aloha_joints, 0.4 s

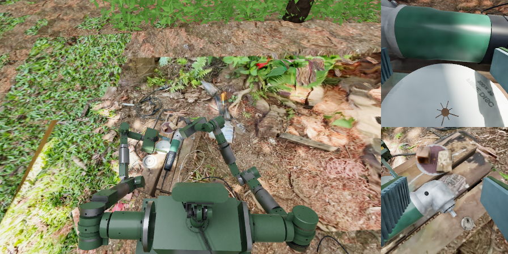R joints 149 -104 -114 -70 20 86 -4, 614 60 161, 52 43 -74, 65 -76 1, 64. L joints -124 -96 77 -67 -57 107 88, 557 179 28, -8 -93 -37, -100 9 -1, 86. Camera -158 40 1267, 57 -1 -82, 1 -100 2
[-2.158, -1.677, 1.335, -1.163, -0.997, 1.860, 1.534, 1.00, 2.601, -1.823, -1.988, -1.227, 0.349, 1.497, -0.074, 0.75]

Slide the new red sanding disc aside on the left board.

[-2.147, -1.679, 1.341, -1.166, -0.989, 1.852, 1.534, 0.99, 2.601, -1.823, -1.988, -1.226, 0.349, 1.497, -0.074, 0.75]
